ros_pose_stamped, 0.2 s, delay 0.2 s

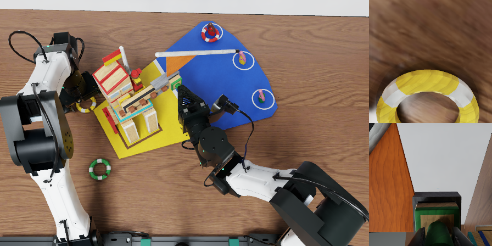R 364 25 196, 93 38 -1, 0 -1 -100, 18. L 415 316 18, 0 -1 -100, 57 -82 1, 88. Camera 15 40 893, 36 -3 -93, 0 -100 3
right_pose: {position: {x: 0.3639, y: 0.0254, z: 0.1960}, orientation: {x: -0.589, y: 0.394, z: -0.396, w: 0.583}}
right_gripper: {position: 0.0177}
left_pose: {position: {x: 0.4149, y: 0.3159, z: 0.0176}, orientation: {x: 0.954, y: 0.300, z: 0.000, w: 0.004}}
left_gripper: {position: 0.0883}

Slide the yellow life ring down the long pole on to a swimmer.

right_pose: {position: {x: 0.3641, y: 0.0254, z: 0.1963}, orientation: {x: -0.589, y: 0.394, z: -0.397, w: 0.583}}
right_gripper: {position: 0.0156}
left_pose: {position: {x: 0.4141, y: 0.3159, z: 0.0168}, orientation: {x: 0.954, y: 0.300, z: -0.001, w: 0.004}}
left_gripper: {position: 0.0273}
